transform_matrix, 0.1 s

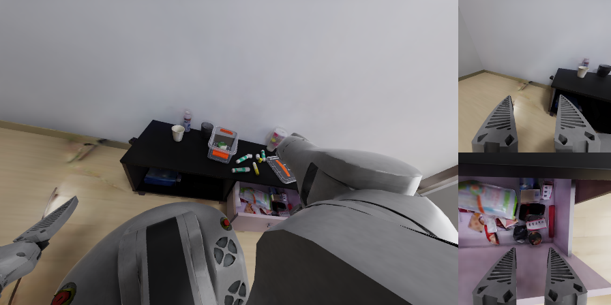R 37 -725 202, -8 -4 -100, -47 -88 7, 83. L 327 259 433, 92 1 -39, 1 -100 0, 119. Base. Head -31 47. Camera 45 -7 873, 56 -50 -66, -43 -86 28
right matrix: 0.881 -0.466 -0.079 0.037 -0.469 -0.882 -0.039 -0.725 -0.051 0.071 -0.996 0.202; gripper: 0.083
left matrix: 0.389 0.007 0.921 0.327 0.000 -1.000 0.008 0.259 0.921 -0.004 -0.389 0.433; gripper: 0.119
base: 0.000 0.000 0.000
head: -0.549 0.828

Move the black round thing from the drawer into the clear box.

right matrix: 0.881 -0.467 -0.080 0.036 -0.471 -0.881 -0.037 -0.726 -0.053 0.071 -0.996 0.196; gripper: 0.084
left matrix: 0.389 0.007 0.921 0.327 -0.001 -1.000 0.008 0.259 0.921 -0.004 -0.389 0.434
head: -0.547 0.826
